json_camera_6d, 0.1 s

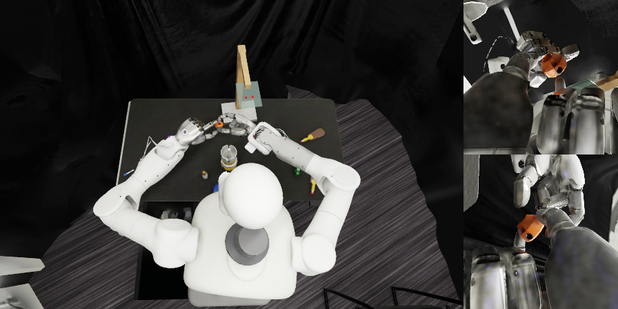R -55 -124 1085, -97 18 16, 3 76 -65, 32, tips -42 -81 200, -39 -121 200, -17 -80 100, 3 -81 93, 21 -87 83. L -68 -118 1078, 81 -30 51, 20 -68 -71, 42, tips -38 78 199, -36 129 200, -13 80 100, 8 81 93, 26 87 83. Camera 1275, 1 -35 -94
{"right": {"position": [-0.055, -0.124, 1.085], "rotation": [0.239, 0.630, 0.739, 0.032, 0.755, -0.655], "gripper": 0.032, "thumb": [-0.042, -0.081, 0.200], "index": [-0.039, -0.121, 0.200], "middle": [-0.017, -0.080, 0.100], "ring": [0.003, -0.081, 0.093], "little": [0.021, -0.087, 0.083]}, "left": {"position": [-0.068, -0.118, 1.078], "rotation": [-0.557, -0.673, 0.486, 0.199, -0.677, -0.709], "gripper": 0.042, "thumb": [-0.038, 0.078, 0.199], "index": [-0.036, 0.129, 0.200], "middle": [-0.013, 0.080, 0.100], "ring": [0.008, 0.081, 0.093], "little": [0.026, 0.087, 0.083]}}

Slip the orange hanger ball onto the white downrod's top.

{"right": {"position": [-0.054, -0.126, 1.085], "rotation": [0.239, 0.630, 0.738, 0.033, 0.755, -0.655], "gripper": 0.000, "thumb": [-0.042, -0.081, 0.200], "index": [-0.039, -0.121, 0.200], "middle": [-0.017, -0.080, 0.100], "ring": [0.003, -0.081, 0.093], "little": [0.021, -0.087, 0.083]}, "left": {"position": [-0.073, -0.118, 1.075], "rotation": [-0.560, -0.671, 0.486, 0.200, -0.678, -0.707], "gripper": 0.044, "thumb": [-0.038, 0.078, 0.199], "index": [-0.036, 0.128, 0.200], "middle": [-0.013, 0.080, 0.100], "ring": [0.008, 0.081, 0.093], "little": [0.026, 0.087, 0.083]}}
